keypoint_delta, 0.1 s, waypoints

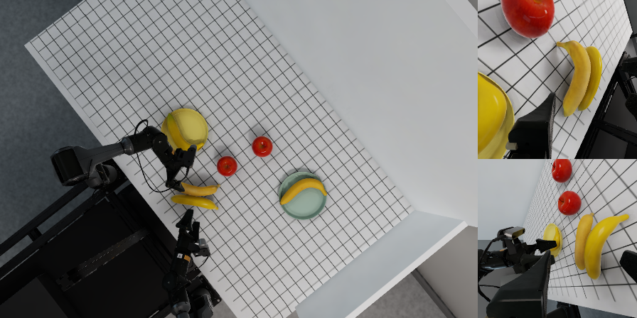R -159 1221 -159, 21 48 85, 10 86 -50, 98. L -196 1255 -16, 33 76 -57, -12 -56 -82, 99. Camera 1368, 0 100 4, 100 0 0

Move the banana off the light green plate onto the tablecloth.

R498492504497491503497501503 L492491501468535510502505531
